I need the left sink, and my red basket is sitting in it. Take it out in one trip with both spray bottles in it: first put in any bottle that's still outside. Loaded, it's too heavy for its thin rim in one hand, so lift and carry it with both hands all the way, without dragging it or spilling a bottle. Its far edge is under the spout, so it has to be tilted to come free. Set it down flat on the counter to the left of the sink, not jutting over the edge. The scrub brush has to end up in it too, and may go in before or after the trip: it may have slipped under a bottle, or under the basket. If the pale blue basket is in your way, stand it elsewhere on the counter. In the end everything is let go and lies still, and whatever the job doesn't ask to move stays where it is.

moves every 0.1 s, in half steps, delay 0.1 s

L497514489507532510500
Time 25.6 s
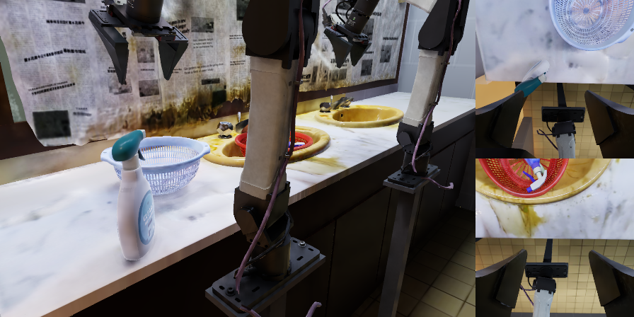C519 R583522532468589533572499569087 L453521408465587534571501570087

L495526476515564520500
L496540452517572519500
L496532446522572524500
L499534449520568522500
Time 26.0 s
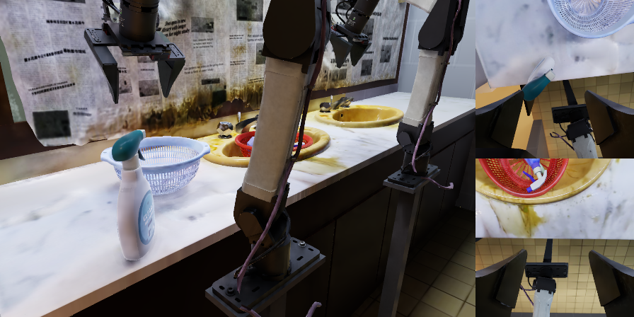C519 R583522532468589533572499569087 L452529398472586543584500555087

L502542449517566519500
L492548442514550514500
L485550435513536507500
L492532462510526504500
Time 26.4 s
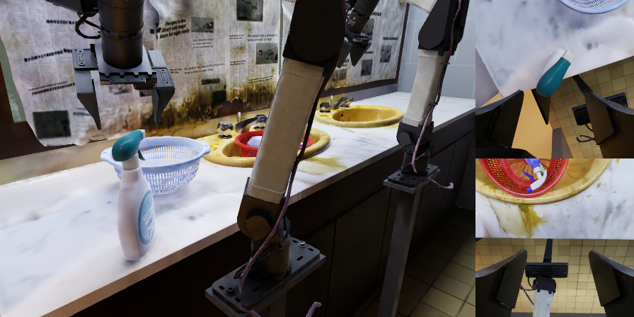C519 R583522532468589533572499569087 L448539384475583551592503539087

L503518491508522500500
L514504514510520498500
L519498518510514498500
L520498517510510496500
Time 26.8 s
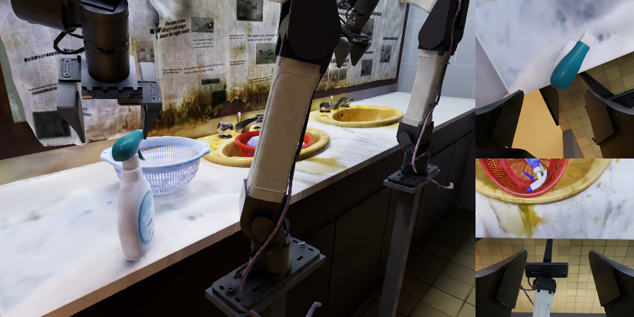C519 R583522532468589533572499569087 L447540382476582552594506533087

L520500517508508494500
L519500515510506493500
L522500515510506493500
L520500514510506493500
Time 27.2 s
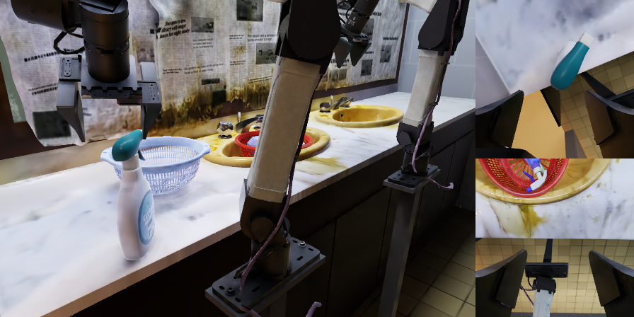C519 R583522532468589533572499569087 L447540382476582553594506533087

L522500515510506493500
L522500515510506493500
L522500515508506491500
L520500514508506491500
L522514529511518491500
L524528545514532491500
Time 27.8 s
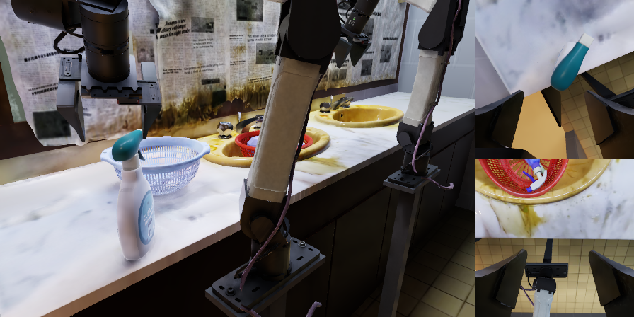C519 R583522532468589533572499569087 L446540382477581553595506532087

L522542552514540491500
L517542552511540494500
L509532542510534498500
L506524537508524500500
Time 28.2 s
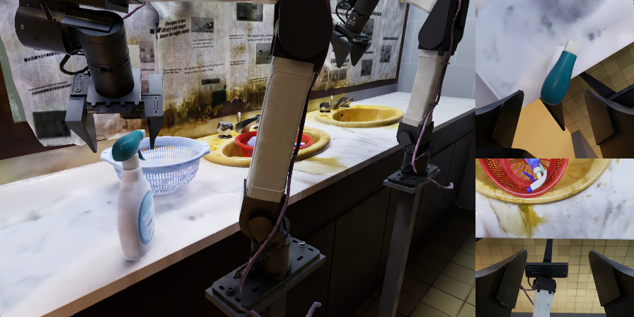C519 R583522532468589533572499569087 L449547388490582557599502516087

L505520532510514501500
L506518531510510498500
L506514528510506498500
L506510528510506498500
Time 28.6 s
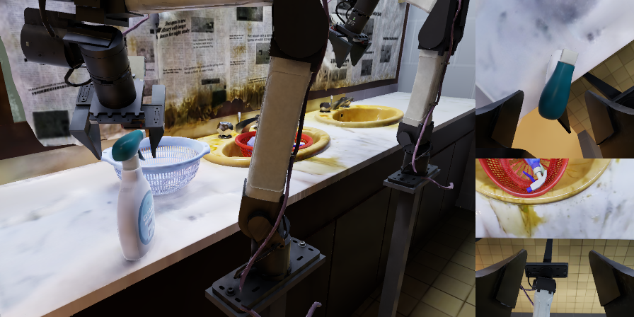C519 R583522532468589533572499569087 L448551390492581557599503511087

L509506525508504497500
L509500522510502496500
L510498518510502496500
L509500511507500496460
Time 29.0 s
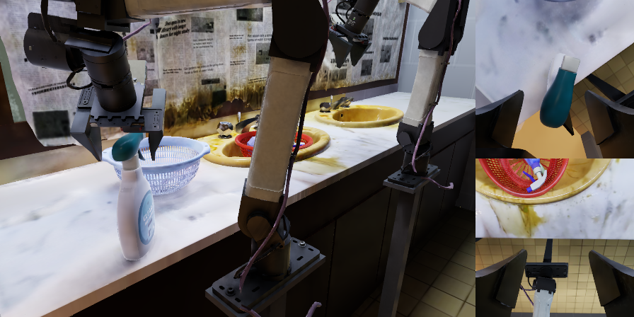C519 R583522532468589533572499569087 L448552391492581558600504509087

L509502505504500496460
L509502505503500494460
L509502505503500494460
L509502505503500494460
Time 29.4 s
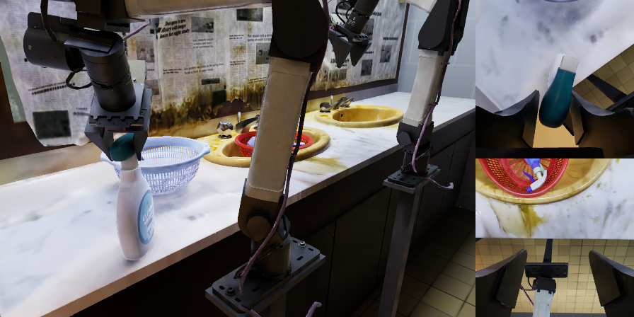C519 R583522532468589533572499569087 L447552391491581558599504509038

L509502505503500494463
L509502505503500494464
L509502505503500494464
L509502505503500494490
L509502505504500496490
L506502506
L506502506
L506502506
L506502506
L506502506
L506502506
L506502506
L506502506
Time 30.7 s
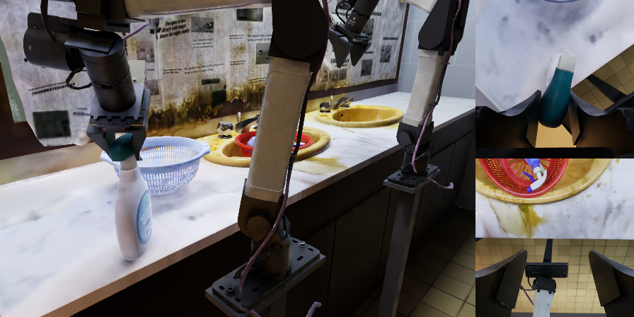C519 R583522532468589533572499569087 L448552391492581558599504509037

L504502504
L504500501
hold
hold
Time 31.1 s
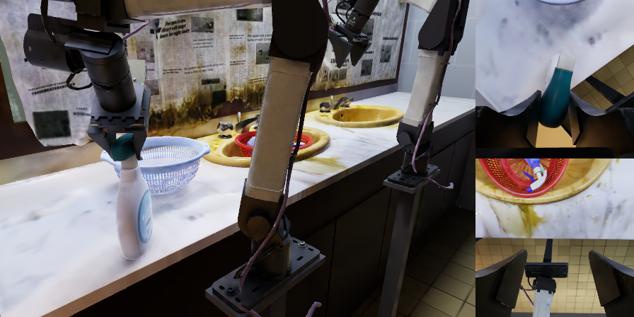C519 R583522532468589533572499569087 L448552392492580559600503510036

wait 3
L499462504504490496490
L493424510508478494490
L504402534509468508490
L512384556508466532490
L547402584509460537490
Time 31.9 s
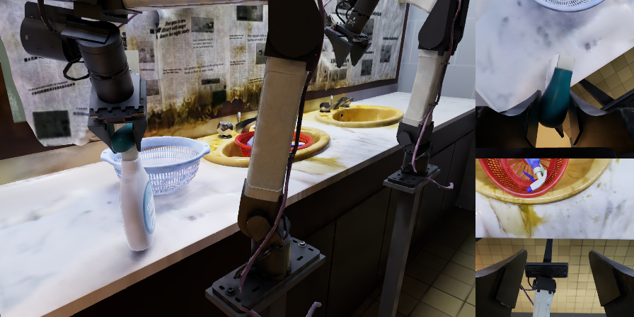C519 R583522532468589533572499569087 L450546396490580559598498519036

L567416595512450537490
L573436603522440524490
L563442610527430515490
L553444623531424511490
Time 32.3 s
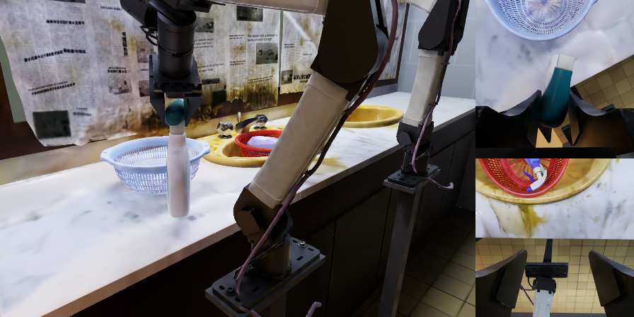C519 R583522532468589533572499569087 L472541413480579558596504528036

L548442635534418508490
L550438639538416506490
L551436643538416503490
L548432638534416508490
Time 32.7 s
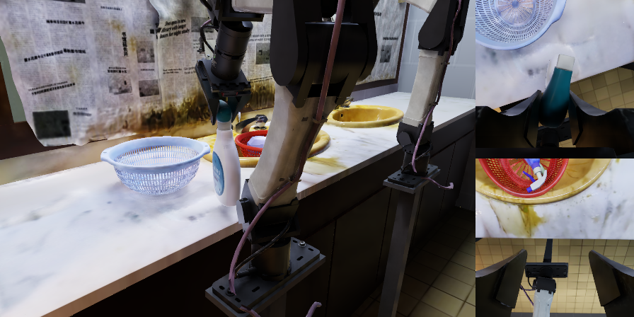C519 R583522532469589533572499569087 L492545430474583549589501546036

L548424632533416512490
L542428621527416515490
L536438610520420517490
L541434642530432515490
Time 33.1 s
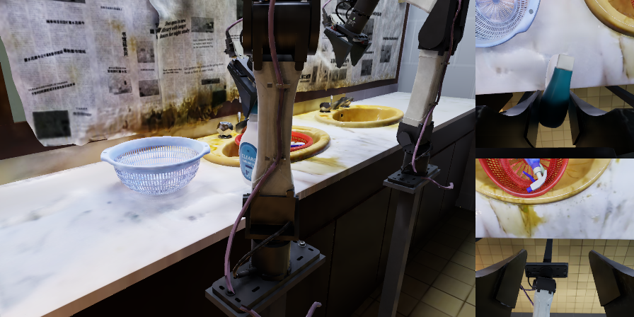C519 R583522532469589533572499569087 L507544451461583539572501570036

L549428674541444515490
L528458641541460515490
L505492590534470516490
L475500520520478517490
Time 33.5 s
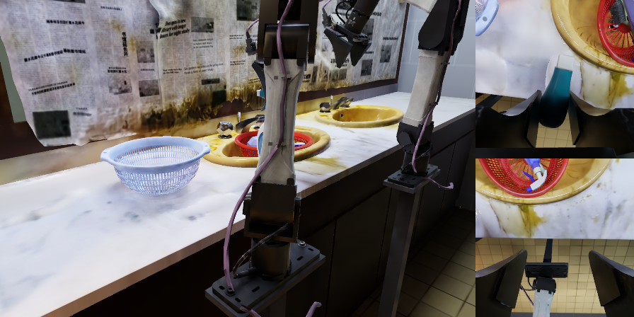C519 R583522532469589533572499569087 L519546473455581537558495581036

L462492499515484520490
L466480504516490518490
L472466512519492515490
L480486509509496511490
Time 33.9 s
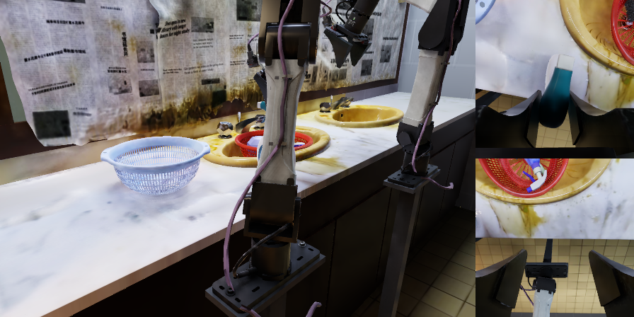C519 R583522532469589533572499569087 L518551470453582533556499583036

L489508503499498507490
L489506503499498507490
L487506505500498508490
L487504505502498507490
L489504506502498507490
L487504505502496507490
L487504505500496508490
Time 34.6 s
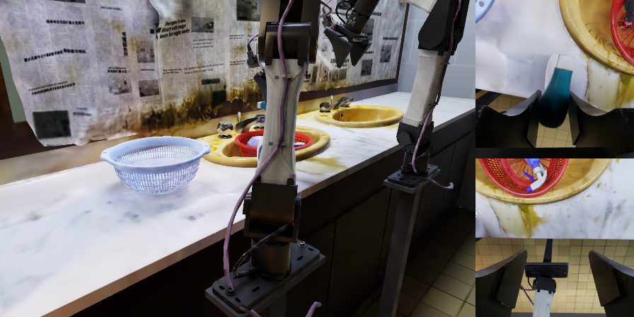C519 R583522532469589533572499569087 L519552470453582533556499583037

L487504505500496508490
L486504506500498508490
L486504506500498508490
L486504506500498508490
L486504506500498508490
L486504506500498508490
L487504505500498508490
L487504505500498508540
L487504505500498508540
L487502505500498508540
L487490507504498507510
L489480509509498505506
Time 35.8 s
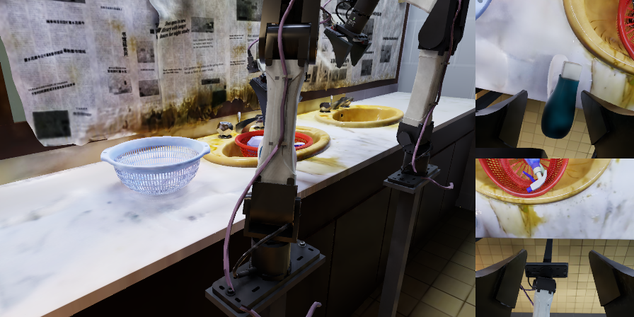C519 R583522532469589533572499569087 L518555470452583530556502583080

L489480509509498505500
L489478509509498505500
L489478509509498505500
L489478509509498505500
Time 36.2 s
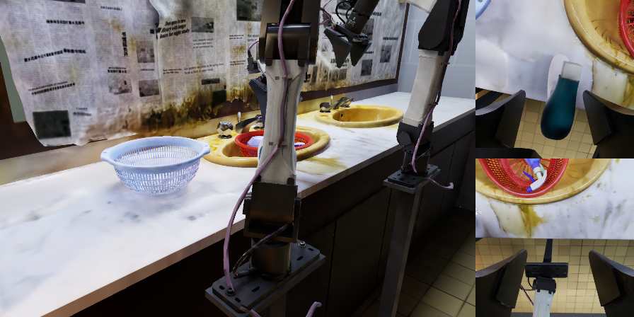C519 R583522532469589533572499569087 L518555470452583529556503583082

L489478509509498505500
L489476509509498505500
L489478509509498505500
L489478509509498505500
L489478509509498505500
L489478509509498505500
L489478509509498505500
L490478507507498504500
L493480507506498503500
L496482507507500501500
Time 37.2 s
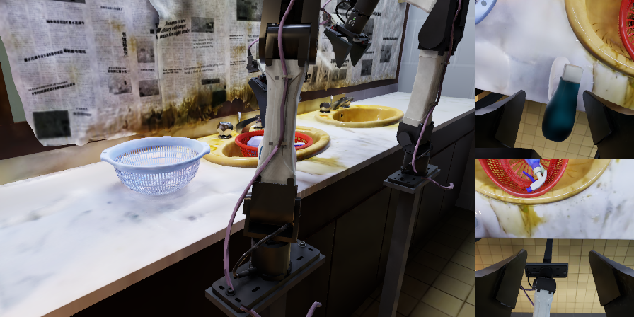C519 R583522532469589533572499569087 L517555470450581530555503583082

L499482507506500500500
L499484507506500500500
L499484507
L500484506
L500484506
L500484506
L500484506
L500484506
L500484506
L500484506
